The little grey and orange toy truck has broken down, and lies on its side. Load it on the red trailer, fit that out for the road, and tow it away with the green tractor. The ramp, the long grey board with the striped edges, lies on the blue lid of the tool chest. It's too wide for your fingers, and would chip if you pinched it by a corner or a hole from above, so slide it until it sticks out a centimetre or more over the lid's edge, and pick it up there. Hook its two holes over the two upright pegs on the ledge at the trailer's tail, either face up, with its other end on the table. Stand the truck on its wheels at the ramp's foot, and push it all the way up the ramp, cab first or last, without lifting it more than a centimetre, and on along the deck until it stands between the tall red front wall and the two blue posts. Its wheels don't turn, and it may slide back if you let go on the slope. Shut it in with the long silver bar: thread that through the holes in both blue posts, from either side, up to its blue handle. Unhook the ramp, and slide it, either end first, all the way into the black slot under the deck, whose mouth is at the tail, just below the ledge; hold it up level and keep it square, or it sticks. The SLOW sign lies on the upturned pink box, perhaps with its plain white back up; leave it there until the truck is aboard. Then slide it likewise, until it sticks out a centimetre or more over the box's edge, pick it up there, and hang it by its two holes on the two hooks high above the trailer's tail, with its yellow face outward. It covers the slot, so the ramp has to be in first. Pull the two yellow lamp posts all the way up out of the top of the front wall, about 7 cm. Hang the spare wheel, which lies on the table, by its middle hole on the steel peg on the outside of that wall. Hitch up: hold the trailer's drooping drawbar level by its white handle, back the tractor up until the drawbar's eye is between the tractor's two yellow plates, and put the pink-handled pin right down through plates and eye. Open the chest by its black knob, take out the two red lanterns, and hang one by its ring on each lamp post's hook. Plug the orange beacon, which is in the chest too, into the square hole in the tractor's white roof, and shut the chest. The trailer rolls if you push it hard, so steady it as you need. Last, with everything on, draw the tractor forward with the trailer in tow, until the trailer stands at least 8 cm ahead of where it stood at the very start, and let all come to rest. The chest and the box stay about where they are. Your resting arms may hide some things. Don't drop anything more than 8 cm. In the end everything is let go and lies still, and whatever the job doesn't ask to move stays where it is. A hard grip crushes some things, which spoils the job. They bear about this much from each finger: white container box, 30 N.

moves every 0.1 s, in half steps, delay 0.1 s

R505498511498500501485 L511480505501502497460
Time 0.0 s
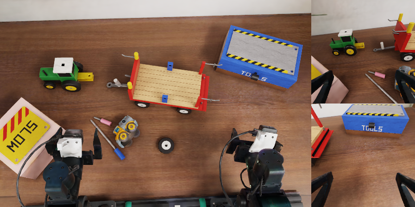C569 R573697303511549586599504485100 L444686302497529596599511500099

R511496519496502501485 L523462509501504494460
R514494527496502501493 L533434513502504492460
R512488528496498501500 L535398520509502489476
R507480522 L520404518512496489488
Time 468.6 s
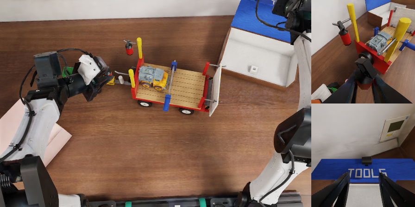C569 R600650392528553580594501466047 L466678343571546553556508417022

R499510498
R499510498
R499506498
hold
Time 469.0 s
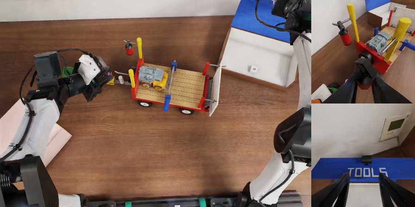C569 R600651392528554580594501466047 L466678343571546553556508417022

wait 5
L506502498
L511502498
L511502498
L511506495
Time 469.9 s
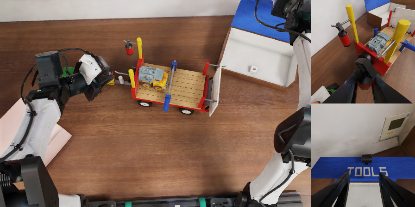C569 R600651392528554579594501466047 L467678344572546553555509417022

L513506494498498497500
L512508492
L507512488493498497500
L503516486494498499500
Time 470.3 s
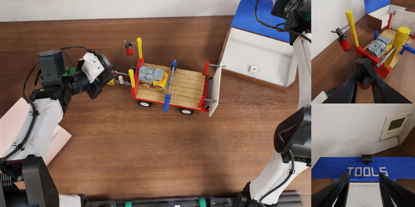C569 R600651392528554579594501466047 L469676345572544553555510417022

L501516487
L500516486
L501516484
L501512487
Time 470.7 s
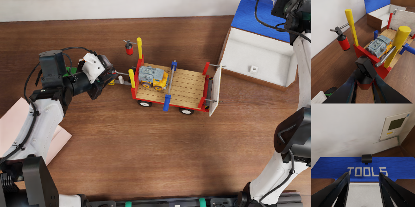C569 R600651392528554579594501466047 L469678344572545553556508417022

L500502493
L499498496
L501496497
hold
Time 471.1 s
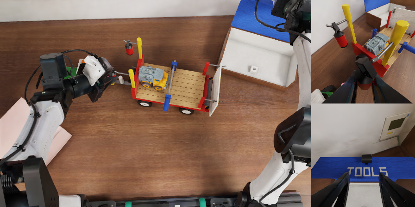C569 R600651392528554579594501466047 L469678343572545553556508418022

hold
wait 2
L506502498
L512504499
L517504496
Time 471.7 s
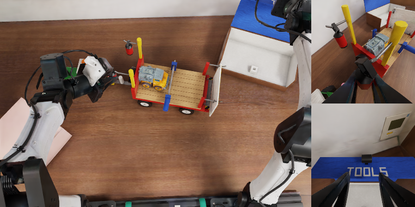C569 R600651392528554579594501466047 L470679343572545553556508417022

L515504497
L508502497
hold
hold
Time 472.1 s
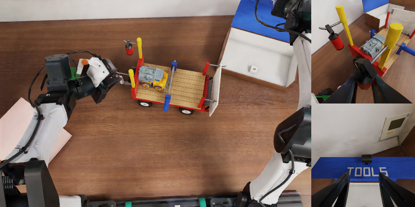C569 R600651392528554579594501466047 L472679342572545553556508417022

hold
hold
L504504499
L509508499
L513510498
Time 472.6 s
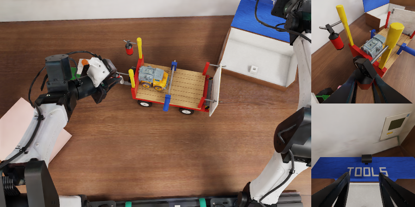C569 R600651392528554579594501466047 L472679342572545553556508417022

L511510498
L506506498
hold
hold
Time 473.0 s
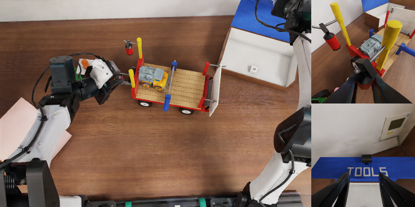C569 R600651392528554579594501466047 L474681342572545553556508417022

hold
hold
R510516522 L500500500500502500514
R523530545 L500500500500502500508
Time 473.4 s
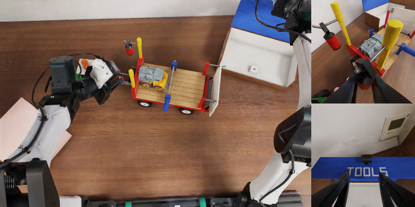C569 R600651392528553580594501466047 L474681342572546553556508418027

R529544560 L482490488
R529556567 L465478478
R521546563 L454468468
R517528556 L448458473507502500500
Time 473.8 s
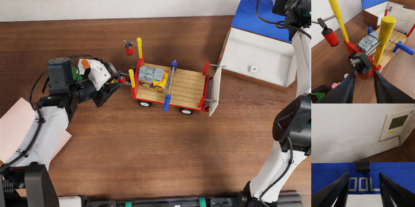C569 R605659401529555578594501465047 L470680338571548552557504418030

R510510539 L465466485510504500500
R506502523 L483472497512506499500
R503500515 L480482509506494501540
R502500513 L466488514498478501540
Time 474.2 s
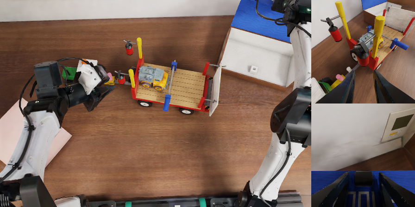C569 R606660404529554579594501465047 L467678335571547552556506418051

R501506512 L450492519492464503538
R502510511 L440504522486452505521
R501510509 L434518521479446505510
R501506504 L431524520476444504500
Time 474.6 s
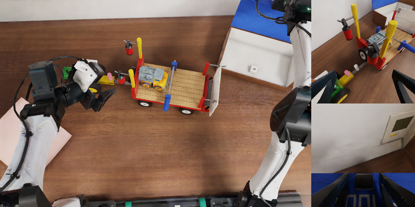C569 R606660405528554579594501466047 L461676338560550562570505428090

R501500502500498500495 L427522521476442504500
R500498500500498500495 L424522520478440503500
R500498500500500500494 L424520520479440505500
R500500500500500500494 L426520519479440505500
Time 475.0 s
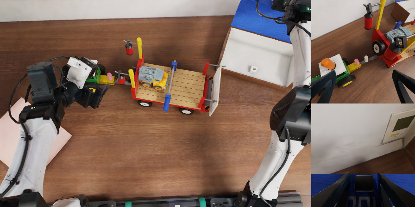C569 R606660405528554580594501466041 L453678341542558570586501448090

R500500500500500500494 L441514513485454503500
R500502500499500498494 L446510513488460503500
R498502501500500500494 L450508512488462503500
R500502500500500500494 L453506513488464503500
